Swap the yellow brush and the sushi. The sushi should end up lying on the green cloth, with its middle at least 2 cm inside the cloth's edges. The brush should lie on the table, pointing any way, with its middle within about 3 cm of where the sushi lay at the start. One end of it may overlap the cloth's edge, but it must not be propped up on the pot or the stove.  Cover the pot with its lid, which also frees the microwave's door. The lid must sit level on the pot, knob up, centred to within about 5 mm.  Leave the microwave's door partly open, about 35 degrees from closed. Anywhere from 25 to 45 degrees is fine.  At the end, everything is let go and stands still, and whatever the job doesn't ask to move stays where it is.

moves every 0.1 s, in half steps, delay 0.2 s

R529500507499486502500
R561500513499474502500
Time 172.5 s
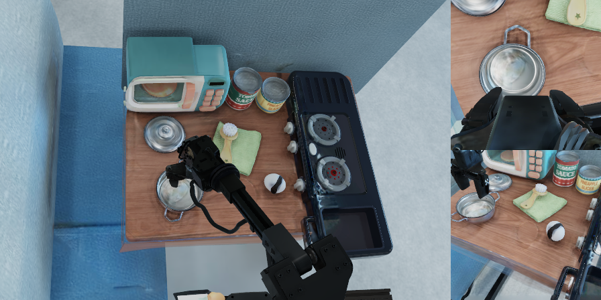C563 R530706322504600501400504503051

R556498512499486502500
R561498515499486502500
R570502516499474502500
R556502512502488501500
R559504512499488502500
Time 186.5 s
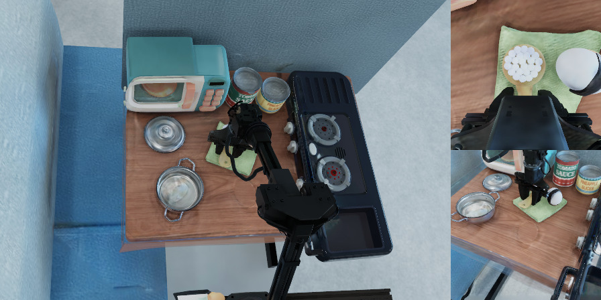C563 R551721349496600497400497509025

R545452474504510500490
R552458467502512501490
R562474462502514501490
R565484461504514500490
R559488464504514500490
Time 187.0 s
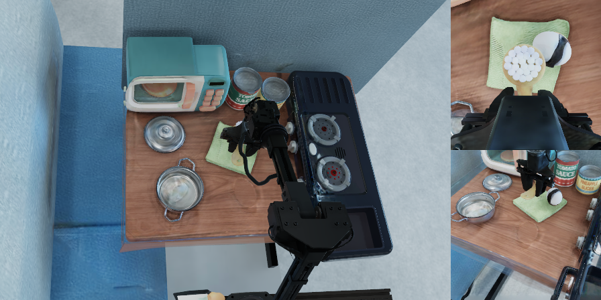C563 R556710344496600499401496511025

R557500467504514500490
R558512466504514500490
R554518468503514499490
R544524476502514501490
R532528483502510501490
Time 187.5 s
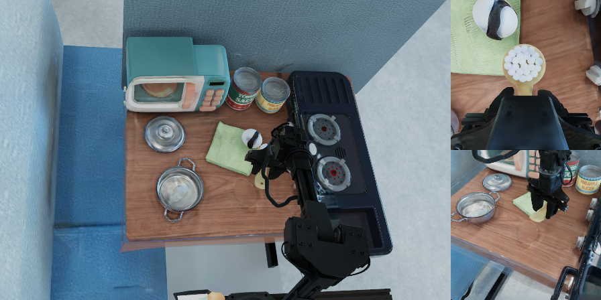C563 R569713334497600499402497518025

R526528486502510501490
R519526489499510502490
R515522491499508502490
R513518494499506502490
R509514496499506502490
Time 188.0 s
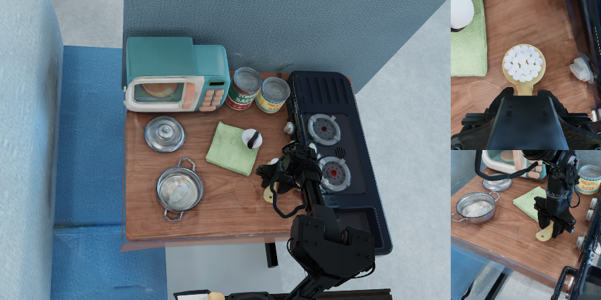C563 R576720330497600500403497522025

R504514500
R502514501
R502514501
R501514503
R501510503
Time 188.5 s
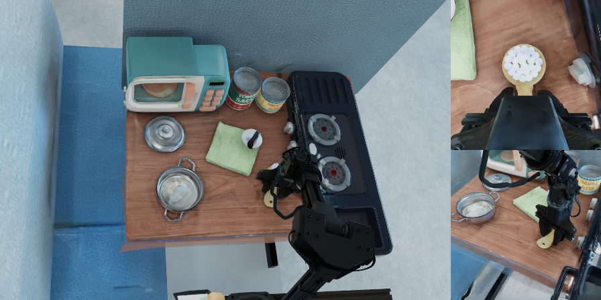C563 R577724329497600500403497523025

R502504504
hold
hold
hold
R501500503502504501514
R502500501502504501511
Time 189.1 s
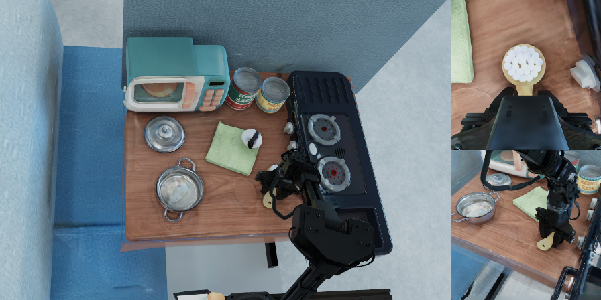C563 R577725329497600500403497524025

R502500501502502501509
hold
hold
hold
R501464506503500499500
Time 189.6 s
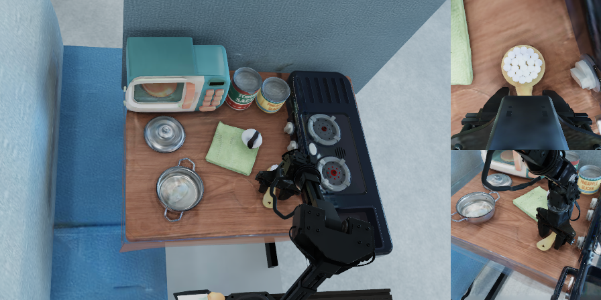C563 R577726329496600500403496525035

R502430508504500498500
R478432519504496498500
R453444532508490498500
R441458529504486498500
R431466530501482498500
R427474532501482498500
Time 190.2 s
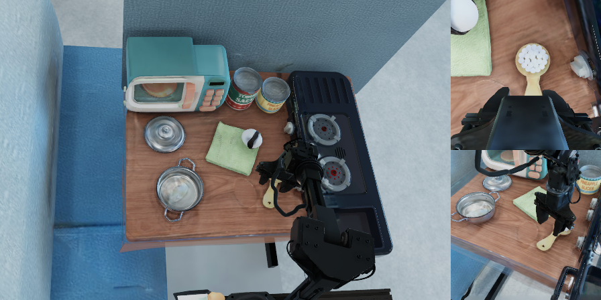C563 R573716331495600500403496524035

R436480526501486498500
R435484527501484498500
R431488527498484499500
R434490525498486499500
R432494525499486497500
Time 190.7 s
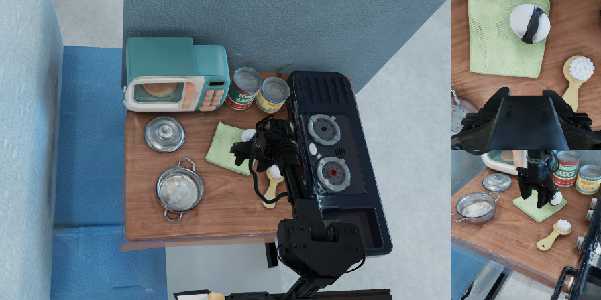C563 R558710338495600501401495514035

R428496527499484497500
R433498524499484497500
R432502525499486497500
R429504526499486497500
R434504525499486497500
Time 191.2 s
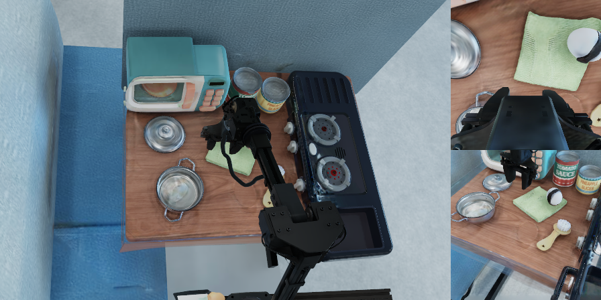C563 R543709345495600501400495504035

R434508522497486498500
R430512524498486499500
R434514522499488497500
R443518516499488497500
R451516514499488497500
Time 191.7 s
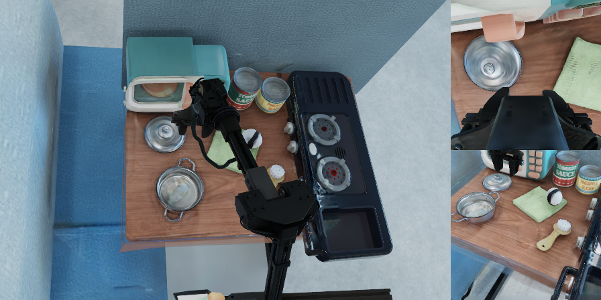C563 R528710352495600500400495494035

R462514511499492497500
R467512510499494497500
R474510507499494497500
R478508505
R485504502
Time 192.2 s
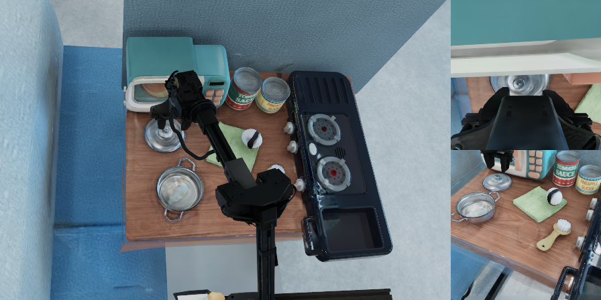C563 R519713356495600499401495487035

R493506500
R497512498
R498514496
R499514497
R499510497499498497500
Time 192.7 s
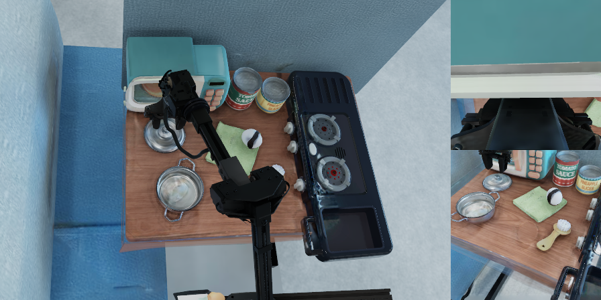C563 R517715357495600499401495486035

R500508496
R499504497
R499502497
hold
hold
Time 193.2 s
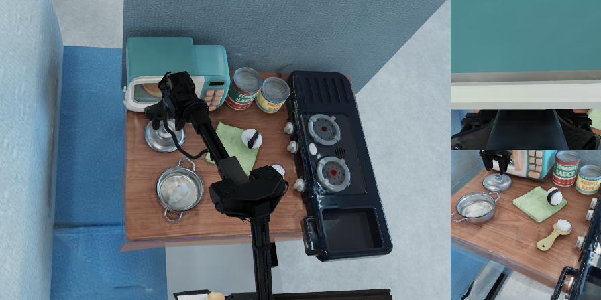C563 R517716357495600499401495486035

hold
hold
hold
hold
hold
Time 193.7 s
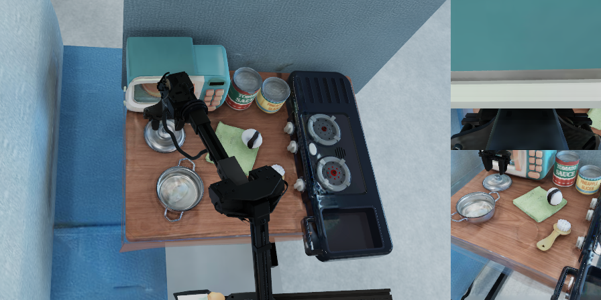C563 R517716356496600499401496485035

R500510500
R501518498
R499520497
R498514499
R497512501
R499514502
R501512503
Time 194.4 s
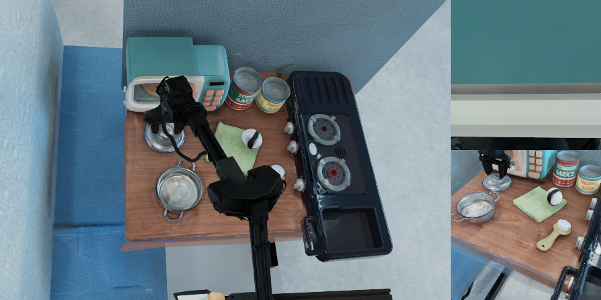C563 R517719356496600499401496485035

R502512501
R499512502
R502508501500502500465
R500504500500502500465
R499500502502500501480
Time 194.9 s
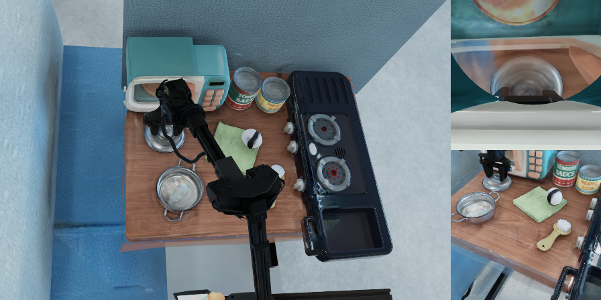C563 R517722356496600499401496485028

R499502502500500500485
R499500502500500500485
R499502502502500501485
hold
hold
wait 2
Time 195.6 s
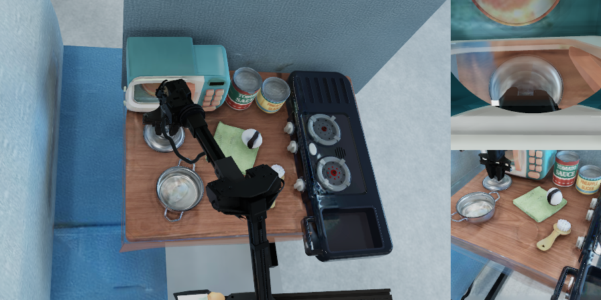C563 R517722356496600499401496485016

R502474494
R504446490
R504440486
R501428491
R508434469
R516440446
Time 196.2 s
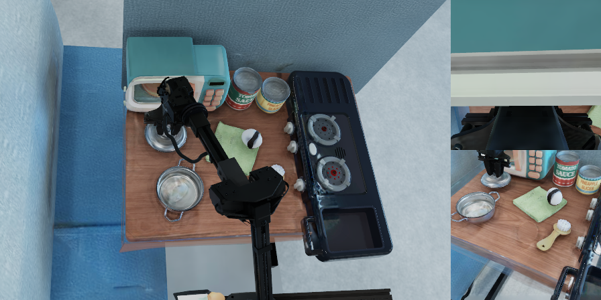C563 R517716354496600498401496485016

R520450435
R518458435508500503490
R512470455506500502490
R512476455
R517484444
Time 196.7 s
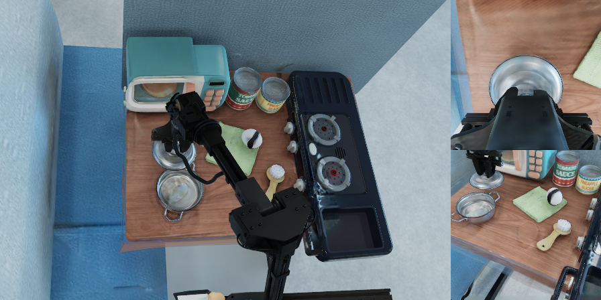C563 R522708340497600497401497486016

R513484454
R509488463
R512496467505498503490
R513498465
R510496473
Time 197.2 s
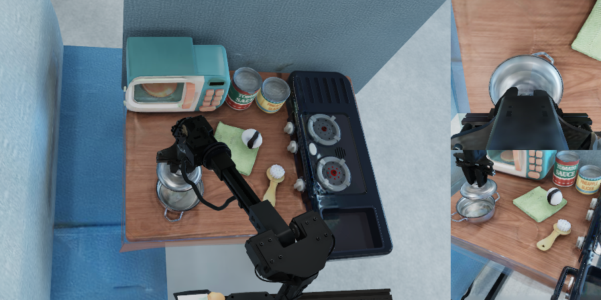C563 R525708329497600497401497486016

R504492486
R499498494
R497504501
R498506499500500500490
R498508499
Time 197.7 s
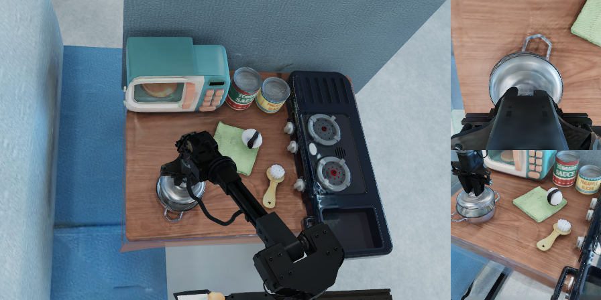C563 R527710324496600498401496485016

R498506499
R499508497
R498512496
R499508497
R498502499
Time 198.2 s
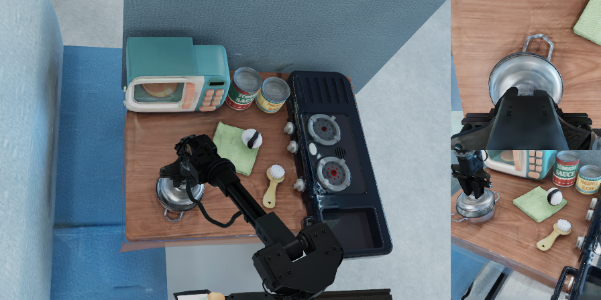C563 R527712324496600499401496485016

R499496502
R499496502
R499496502
R499496502
hold
R498504499
R497510498
R498508496
R499508497
R500508500
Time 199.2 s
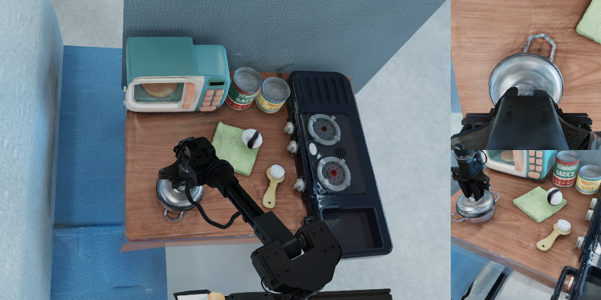C563 R527713323496600499401496486016

R500506500
R500504500
hold
hold
hold
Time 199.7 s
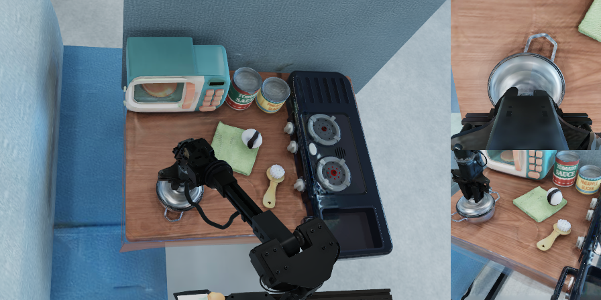C563 R527714323496600499401496485016

hold
R499494497
R502486494
R500492496
R498502499
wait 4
R503502499
R503508499
R501506498500500500515
R501504498500500500515
R501476503502500501512
R497448508503500502500
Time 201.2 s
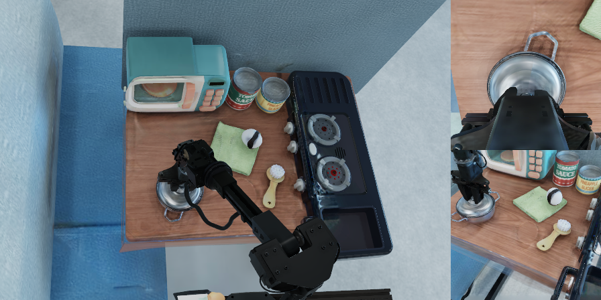C563 R527715323496600499401496485023

R498444529519502503500
R497448553538502508500
R503462562541500507500
R506470565539502506500
R508482565536502504500
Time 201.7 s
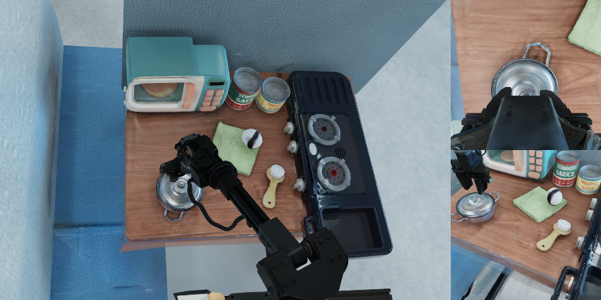C563 R527708327495599511401497485029

R510492563534502503500
R510496563533502504505
R509498560534500503505
R511504561534502503500
R509506560533500504500
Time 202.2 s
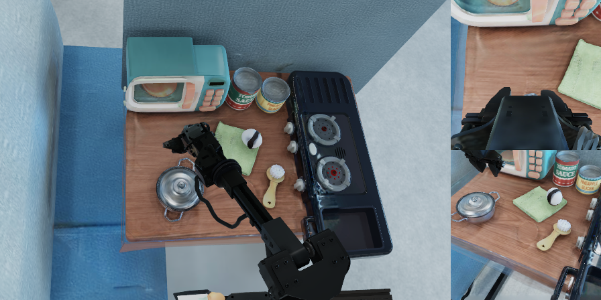C563 R526705343490590543401497483033

R508506562533500504500
R506506561531502503500
R505508537517500499500
R504508531514500500500
R501502539521500501500
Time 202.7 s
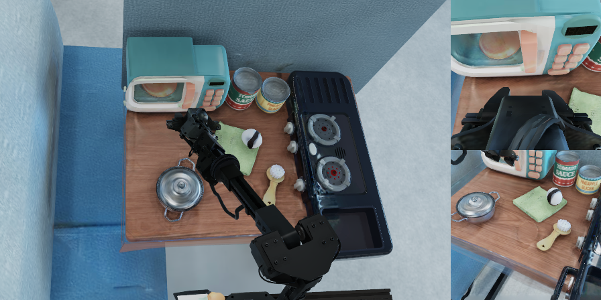C563 R527706358487573567401498484034

R501506536519498500500
R501508529513498501500
R503506525
R503504521
R503502521
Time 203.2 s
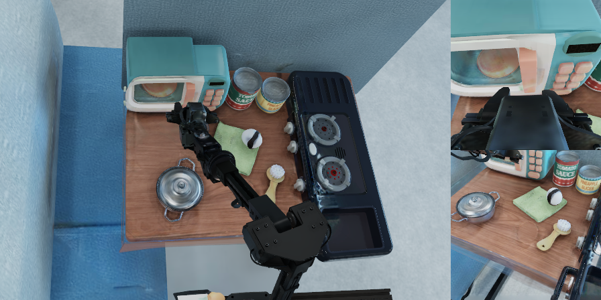C563 R526707366486563576401498483034

R502504520
R503502518
R502502515
R505500515
R504500512500502500466
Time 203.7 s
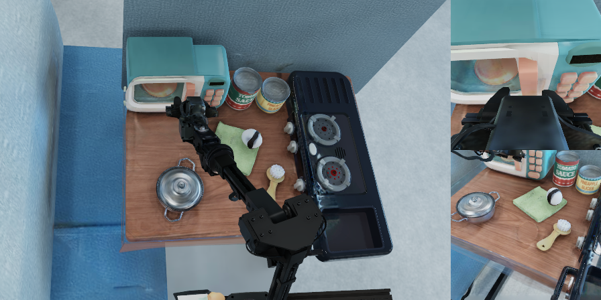C563 R526708370486563577402499483034

R503498507500502500466
R504498505501500498480
R501498506502500501482
R501498506502502501482
R501498506500500500482
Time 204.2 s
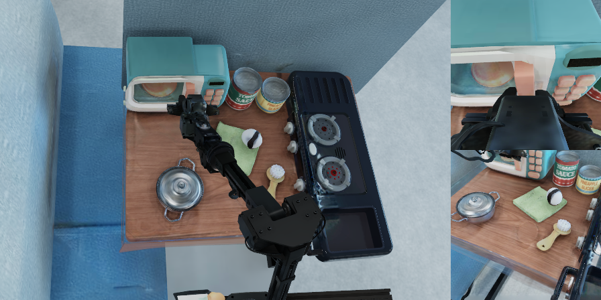C563 R526708371486563576401499483019

R500498504
hold
hold
hold
R495496490502508501490
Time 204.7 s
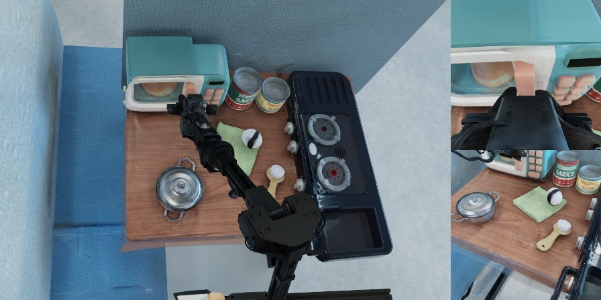C563 R526708371486563576402500483019

R493496477502514501490
R490496463499524502490
R491496454499532502490
R488498448499534502490
R482498446499534502490
R477498450499534502490
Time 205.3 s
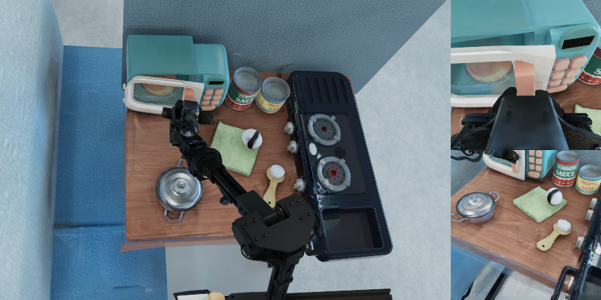C563 R526708366502562578400500502019

R476500459499528502490
R477502469499518502490
R484504473499516502490
R488498478499516502490
R489500481499514502490
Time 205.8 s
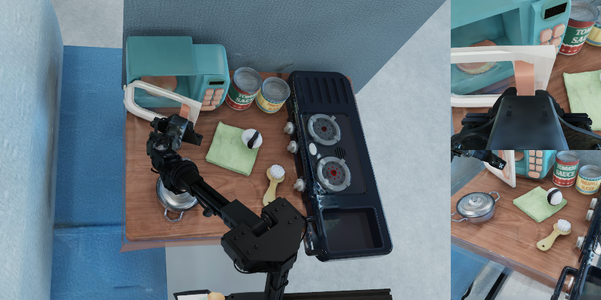C563 R523708358522562575404501528019

R490500482499514502490
R494500487499510502490
R493500488499510502490
R493502486499512502490
R493500488499510502490
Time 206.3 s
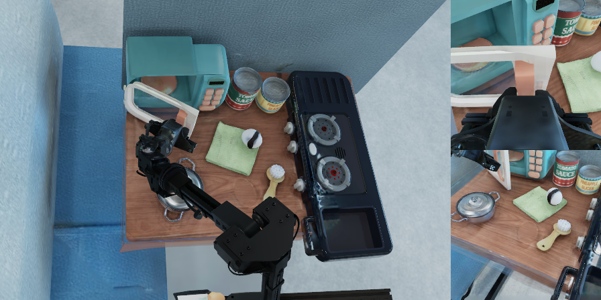C563 R522708355530562572408501538019

R497500493
R499500494
R499498497
R499500497
R500500496
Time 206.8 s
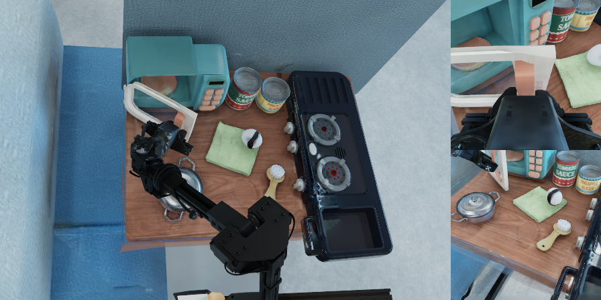C563 R521708353534563570410501543019

hold
R499500497502500501518
R499500497502500501518
R501500498498498499514
hold
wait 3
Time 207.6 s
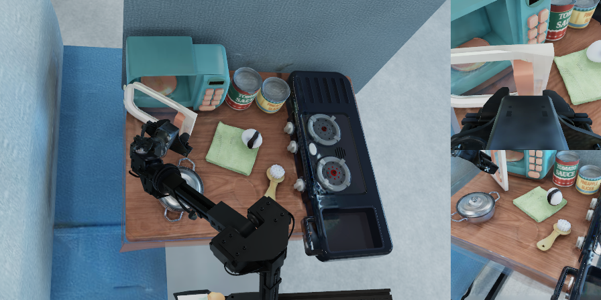C563 R521708353534563570411498545035

R493488481501500498509
R487478465500500500509
R483478470501498503505
R478456467502498501508
R475432461500498500507
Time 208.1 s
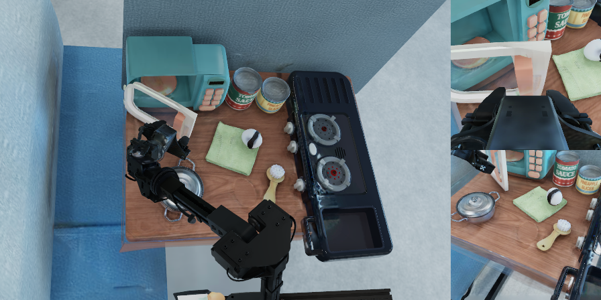C563 R519706350533563570410498544043

R478448474
R488476490504498505500
R497492498
R498494499
R500496500
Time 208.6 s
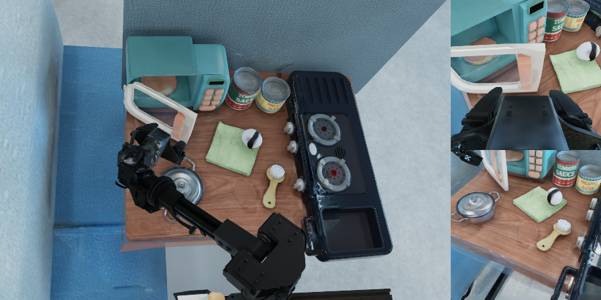C563 R516698344533563570410500543050

R500494500
hold
hold
hold
hold
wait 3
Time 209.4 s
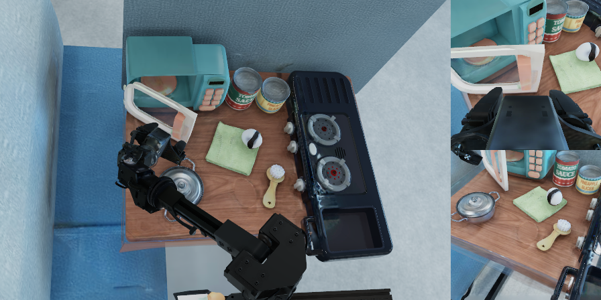C563 R516698344533563571410499543050

hold
hold
hold
hold
hold
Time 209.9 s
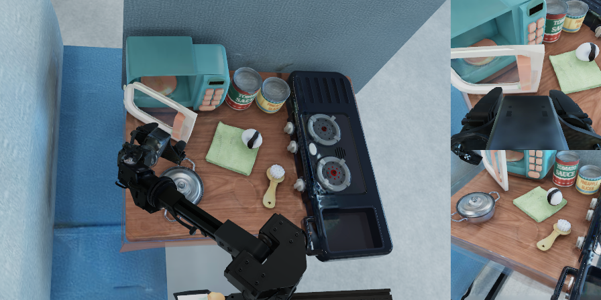C563 R516698344533563571410499543050

hold
hold
hold
hold
hold
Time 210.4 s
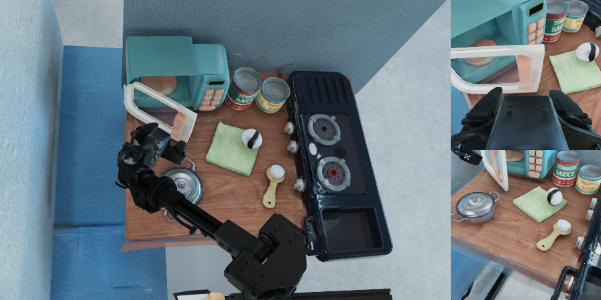C563 R516698344533563571410499543050

done
